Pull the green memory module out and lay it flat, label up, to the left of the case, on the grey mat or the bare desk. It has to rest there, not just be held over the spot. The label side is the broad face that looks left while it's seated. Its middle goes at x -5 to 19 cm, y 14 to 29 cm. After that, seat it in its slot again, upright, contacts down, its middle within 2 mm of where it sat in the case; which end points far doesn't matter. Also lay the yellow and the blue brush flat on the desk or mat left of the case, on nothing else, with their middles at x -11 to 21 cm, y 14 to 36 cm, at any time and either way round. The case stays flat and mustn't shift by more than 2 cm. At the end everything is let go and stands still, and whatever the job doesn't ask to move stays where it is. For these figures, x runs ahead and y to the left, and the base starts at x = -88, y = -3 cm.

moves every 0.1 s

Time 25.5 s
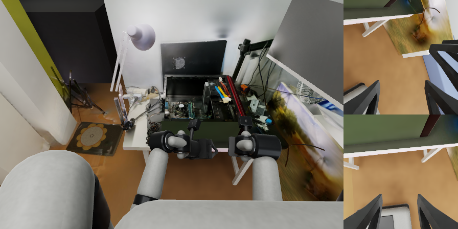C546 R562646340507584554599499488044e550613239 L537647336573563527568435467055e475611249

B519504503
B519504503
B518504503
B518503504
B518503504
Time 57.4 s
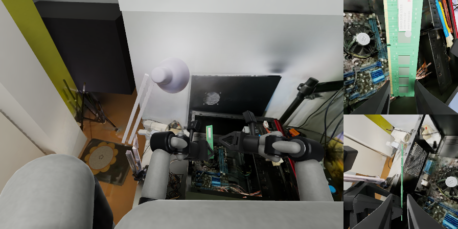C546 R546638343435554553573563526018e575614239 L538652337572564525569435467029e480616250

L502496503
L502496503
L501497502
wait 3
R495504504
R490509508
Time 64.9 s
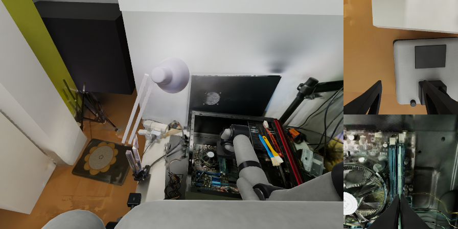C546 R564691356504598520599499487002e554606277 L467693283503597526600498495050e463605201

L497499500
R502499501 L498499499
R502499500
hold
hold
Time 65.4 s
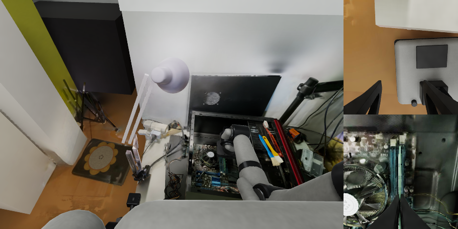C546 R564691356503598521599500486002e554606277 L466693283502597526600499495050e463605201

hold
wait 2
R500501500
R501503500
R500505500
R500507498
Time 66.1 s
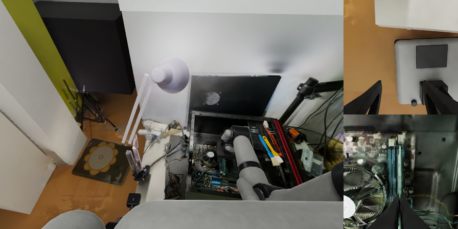C546 R564692356503598521599500486002e554606277 L466693283502597526600499495050e463605201

R500506500
R500505501e494496505
R500503501e494497504
hold
hold
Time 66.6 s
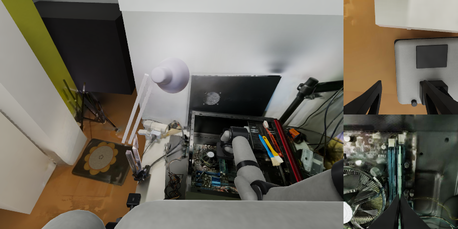C546 R564694356503598521599500486001e553605278 L466693283502597526600499495050e463605201

hold
R499502499
R500503499
R500504499
R500504500
R499502500
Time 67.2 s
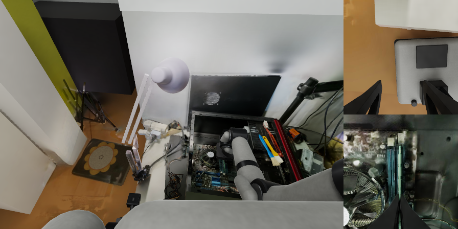C546 R564695356503598521599500486001e553605279 L466693283502597526600499495050e463605201

hold
hold
hold
R500501500500500499514
R499501500500500499513
R500501500500500500510
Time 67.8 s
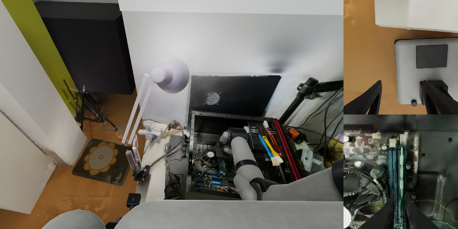C546 R563695357503598521599500486012e552605279 L466693283502597526600499495050e463605201

hold
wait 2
R500491500
R500483500
R499477499
R498478497
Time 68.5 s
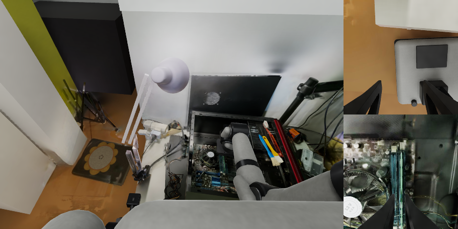C546 R564688358504597523599499485013e552606277 L466693283502597526600499495050e463605201

R498485494
R498490494
R498496494
R498499496
R498500496
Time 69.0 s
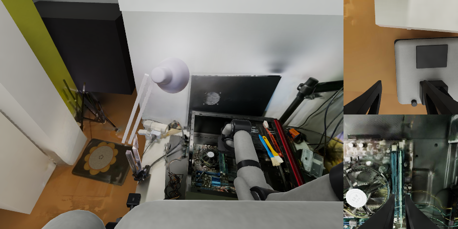C546 R564684358504597523599500485013e552607275 L466693283502597526600499495050e463605201

R498500496
R498500496
R498500496
R499500498
R499499499
hold
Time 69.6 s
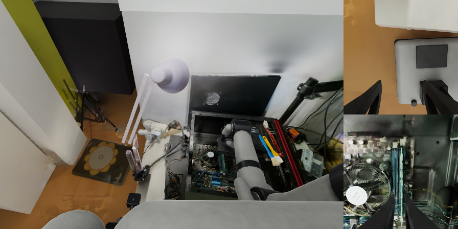C546 R563684357503598521599500486013e552607275 L466693283502597526600499495050e463605201

hold
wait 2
R500492499501500500500
R501483499502500499500
R502470499504500499500
R502462497506500499500
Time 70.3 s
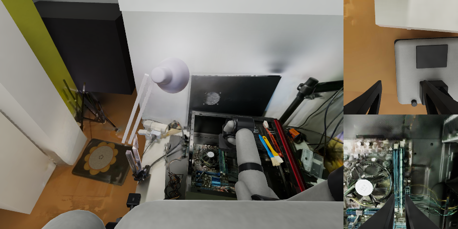C546 R563674357504597526599499486013e553609270 L466693283502597526600499495050e463605201

R515458495507498499500
R525458491507495500500
R542465488507492499500
R552474486507491499500
R557480484505491499506
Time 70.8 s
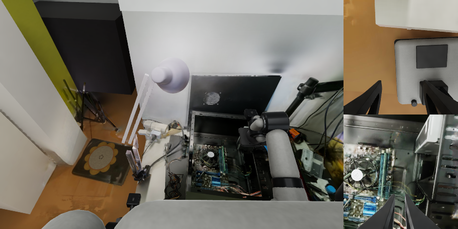C546 R580656352500592539600501498014e571611259 L466693283502597526600499495050e463605201

R556479486505491498506
R546479492506492498505
R542482495506493498500
R529498498502495500500
R524511501498497499500
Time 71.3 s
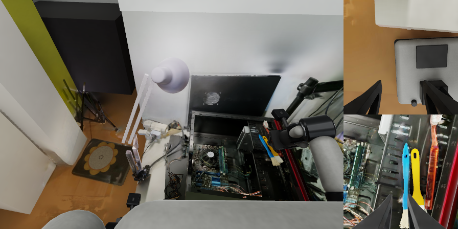C546 R601650347497590543600499508019e590606249 L466693283502597526600499495050e463605201

R513514504
R507511506499499500500
R502505509
R501504508
R500502506
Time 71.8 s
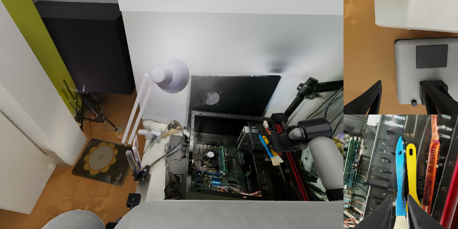C546 R603656347496592539600500509019e592604251 L466693283502597526600499495050e463605201

R501500505
R502498505e504497501
R502498504e504497501
R501498504
R502498505
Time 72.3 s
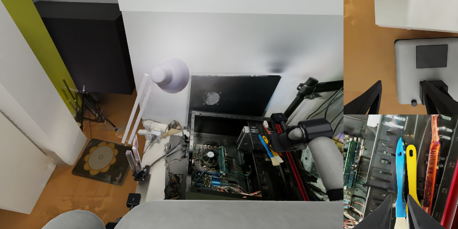C546 R603656348497592540600500509019e592604251 L466693283502597526600499495050e463605201

R501499503
R500499502
hold
hold
R499503501
R497507501
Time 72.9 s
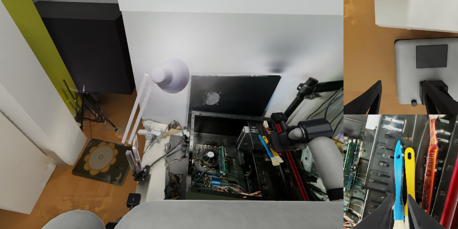C546 R603657349497591541600499510019e592604251 L466693283502597526600499495050e463605201

R497508500
R499507501
R499507501
R500504501
R500503502
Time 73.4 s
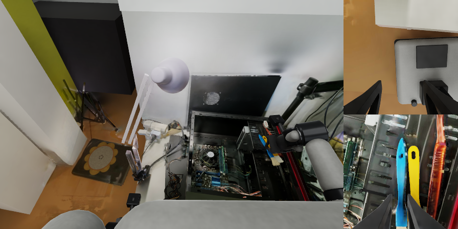C546 R602660349496591540599500510019e592604251 L466693283502597526600499495050e463605201

R500504503
R500503502
hold
hold
hold
R501502501
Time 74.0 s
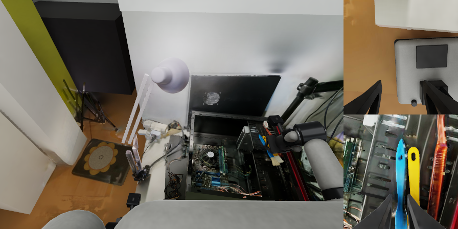C546 R602661350496591541600500510019e591605252 L466693283502597526600499495050e463605201

R500504502
R499505502
R499505502
R500503502
hold
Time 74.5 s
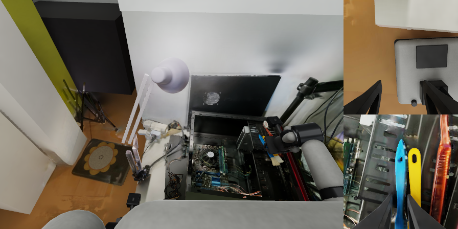C546 R602663350496591540600500510019e591605253 L466693283502597526600499495050e463605201

hold
hold
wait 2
R500499500500499500481
R500499500500499500481
R501499499500500500487
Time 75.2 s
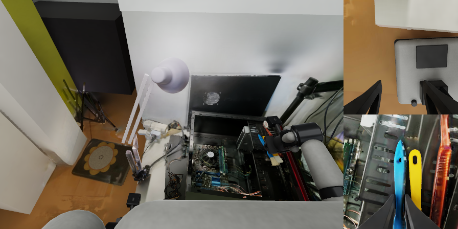C546 R602663351496591541599499510013e591605253 L466693283502597526600499495050e463605201

R500499500500500500487
R500499500500500500487
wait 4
R500491498
R500482498
R494475490501501501490
R490473481502503502490
R480484469502505504490
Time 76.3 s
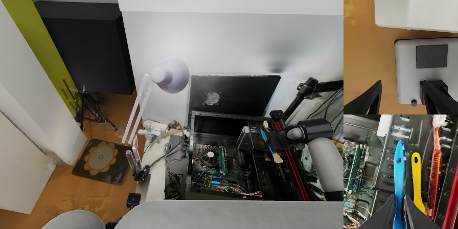C546 R599652348497589545600499508013e589606248 L466693283502597526600499495050e463605201

R474496460502507505490
R472501463502506506490
R478501469502505505490
R487499479502504503490
R490498486501503503490
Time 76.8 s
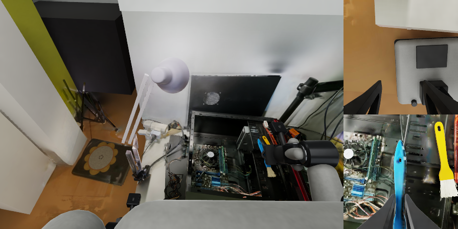C546 R589651334495586550600505501013e578613234 L466693283502597526600499495050e463605201

R496499492e499499493
R499499496e504498497
R501500498
R502500498
R502500499
R502500498
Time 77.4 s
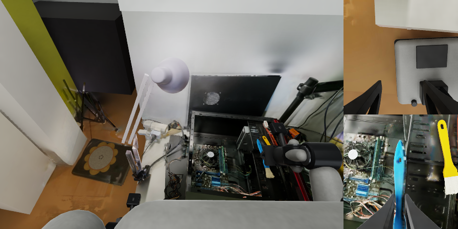C546 R587650333494586551600507500013e578613233 L466693283502597526600499495050e463605201

hold
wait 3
B502505501
B503510502
B504514503
B504517503
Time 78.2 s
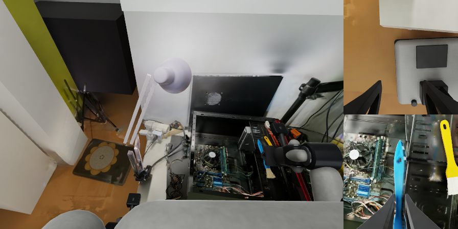C546 R584643336494586551600507499013e573605236 L462686287502597526600499495050e458598205

B505518503
B505518503
B505518503
B505518503
B505518504
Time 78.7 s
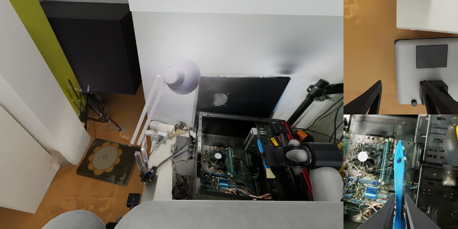C547 R591643332494586551600507500013e582606231 L470687281502597526600499496050e467599199

B505518504
B505518504
B505518503
B505518503
B505518503
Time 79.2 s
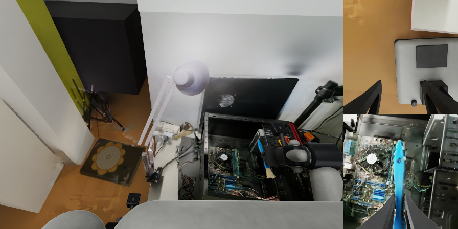C547 R589648334494586551600507500013e580610233 L468691283502597526600499496050e465603201

B505518503
B505518503
B505518503
B505518503
B504518504
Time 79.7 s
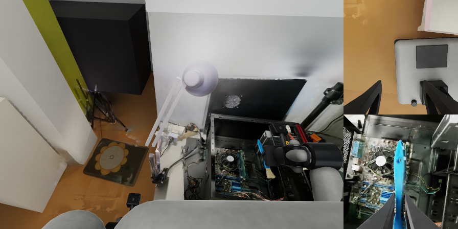C546 R589646335494586551600507500013e579608234 L467689284502597526600499496050e465601202

B504518504
B505518504
B505518503
B505518503
B505517503
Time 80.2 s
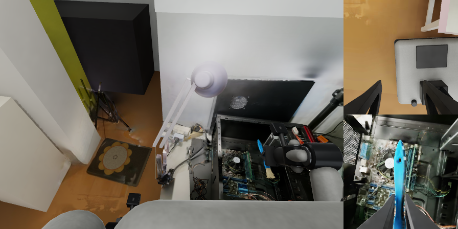C546 R586644334494586551600507500013e577607233 L465688284502597526600499496050e462599201

B505517503
B505517503
B505518503
B505518503
B505518503
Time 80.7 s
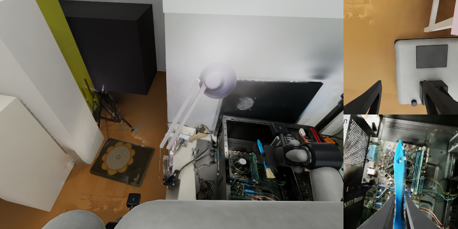C546 R588646334494586551600507499013e578608234 L467689285502597526600499495050e464601203

B505518504
B504518504
B504518503
B505518503
B505518503
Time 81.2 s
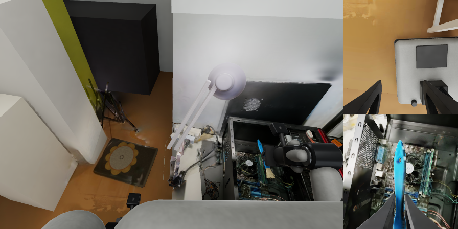C547 R587647332494586551600507499013e577610231 L465690282502597526600499495050e462602200

B505518503
B505518504
B505518504
B504518503
B504518503
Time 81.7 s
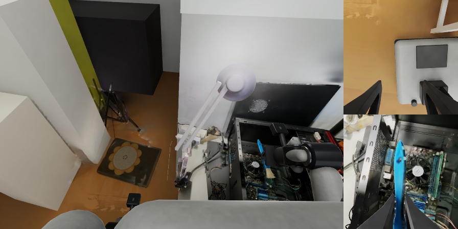C546 R587645335494586551600507500013e578607234 L466688285502597526600499495050e463600203

B504518503
B505518503
B505518503
B504518503
B504518504
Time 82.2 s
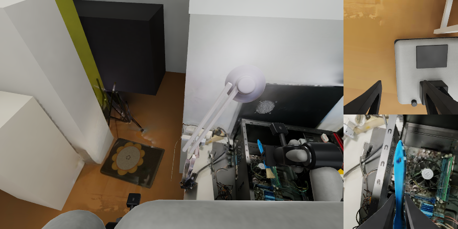C546 R586644334494586551600507500013e576606233 L465687283502597526600499495050e462599201

B504518504
B504518503
B504518503
B503513502
B502508501
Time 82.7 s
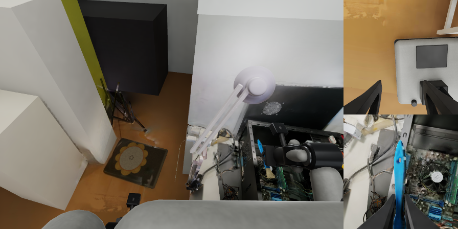C546 R588645336494586551600507500013e580607235 L467688285502597526600499496050e465600202

hold
hold
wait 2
R492501498
R485502495500498501490
R472505490500496502490
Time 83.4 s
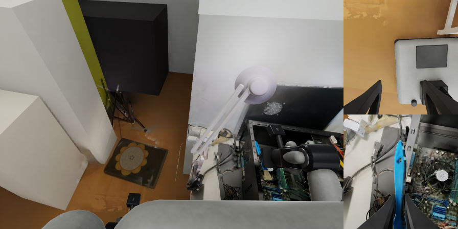C546 R585646334492586550600508502013e579607233 L468688285502597526600499496050e465600202

R465506488500496502490
R454507485501495502490
R451507484501494502490e505495482
R449515485501494502490
R457523487500497499490
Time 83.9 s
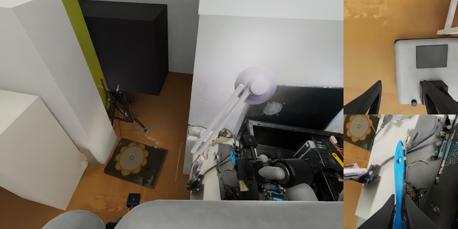C546 R560652326484586548599512512013e576607226 L468688285502597526600499496050e465600202

R467537490498502497490
R478548494497506495490
R485549498498507495490
R487546500498507496490e463506503
R493541502499506497490e462506505
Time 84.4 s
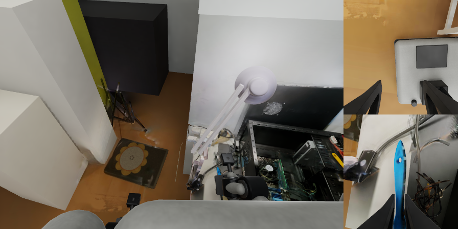C546 R551677321496591542600503503013e565609226 L468688285502597526600499496050e465600202

R490536504500506501490
R494528504500505500490
R497523505500504499490
R500513509502502498490e480501507
R501508508502502499490e479500504
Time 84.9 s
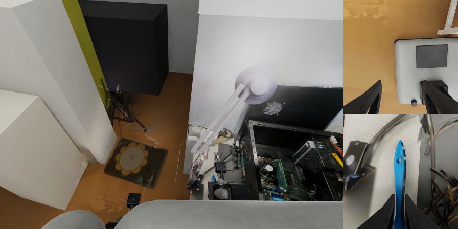C546 R549690321499592540600502497013e555611229 L468688285502597526600499496050e465600202

R500502506
R499501503
R501500503
R502499504
R502498504
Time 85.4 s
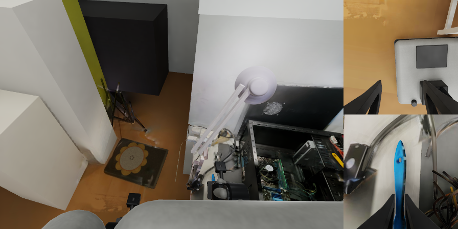C546 R548691321499592540600503496013e552611229 L468688285502597526600499496050e465600202

R502498504
R501499503
R501499502
hold
hold
R499506501
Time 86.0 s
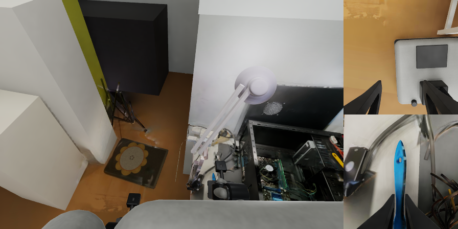C546 R548691322499591541600503496013e552611230 L468688285502597526600499496050e465600202

R498511501
R498510499
R500502503e504500503 Le501500501
R500502504
R499504503
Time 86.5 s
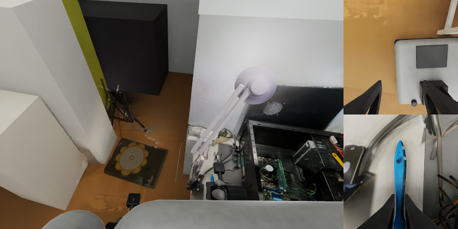C546 R547695322499591541600504495013e552611231 L468688285502597526600499496050e465600202

R498507500
R499506500
R501505501
R501505502
R501503501
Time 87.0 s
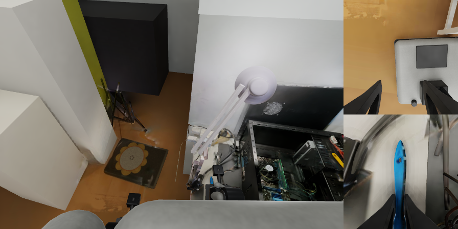C546 R547699322499591541600503496013e552611232 L468688285502597526600499496050e465600202

R500500501501500499514
R501499501500500499511
R500500500500500500509
hold
hold
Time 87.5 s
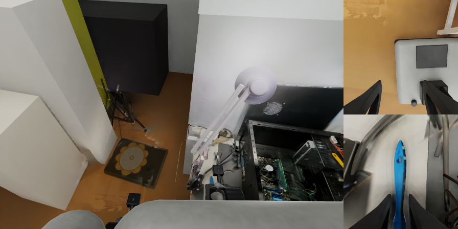C546 R547699322499591541600503496022e552611232 L468688285502597526600499496050e465600202

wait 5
R500490500
R500480500
R500464500
R497455497499498501500
R501447496500494502500
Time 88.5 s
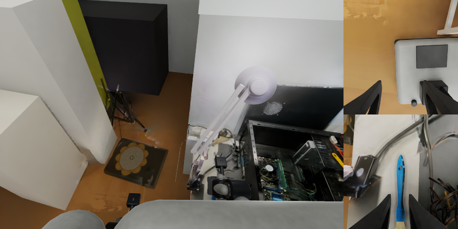C546 R548683324498590543600503497022e554610229 L468688285502597526600499496050e465600202

R505441496501491504500
R511440499503488506500
R517442500505487506500
R534451502505490504507
R540455505506492505507
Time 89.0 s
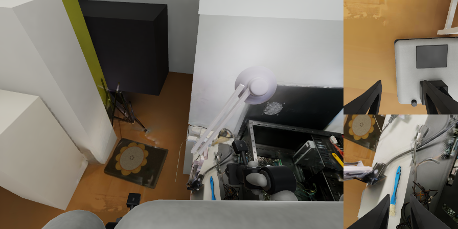C546 R558655325481585549598514514026e571607224 L468688285502597526600499496050e465600202

R550467506504496503505
R559472509504498501500e556476502
R563483510502501497500
R553495506498502499500
R559499505497504499500
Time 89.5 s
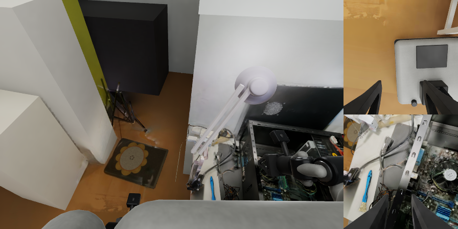C546 R589646329483584552598513512029e593599225 L468688285502597526600499496050e465600202

R561496507498504498500
R560495507498503498500
R560495505498502498500
R562495502499501497500
R561496500499500496500
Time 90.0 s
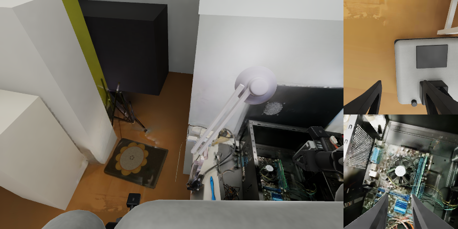C546 R621644331488586550599510506029e605590230 L468688285502597526600499496050e465600202

R562498497498499495500
R563499495498498495500
R563498494499497495500
R562499492498497495500
R557500493498498495500
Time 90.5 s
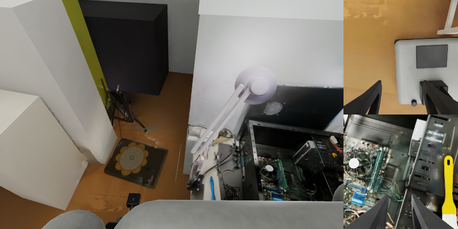C546 R654644328494587549600502507029e615579234 L468688285502597526600499496050e465600202

R551499495498498496500
R538504500496498498500
R532508502494498497500
R520507506496498498500
R515504507497499499500
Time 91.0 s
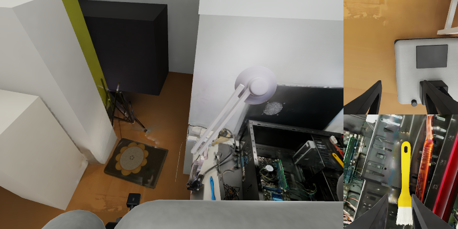C546 R671649327497591542600500509029e619572244 L468688285502597526600499496050e465600202

R506504508
R502503507
R500500505
R498502500
R498503499
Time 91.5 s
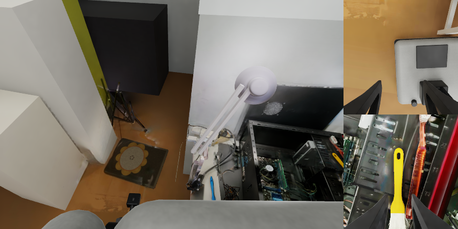C546 R673649330497591541600499509029e620571249 L468688285502597526600499496050e465600202

R498502499
R498503498
R498502499
R498501500
R498501500
hold
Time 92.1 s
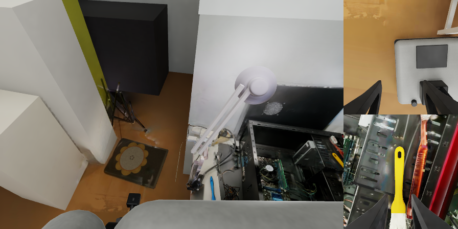C546 R673650329497591541600499509029e620571249 L468688285502597526600499496050e465600202

hold
R497506502
R496511503501501500500
R497510503
R500506503
R501504504
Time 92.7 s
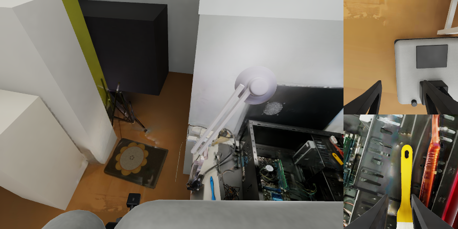C546 R670655330496591541600500509029e618573250 L468688285502597526600499496050e465600202

R501504504500502499500
R502504503
R502504503
R502504502
R501503502500500500471
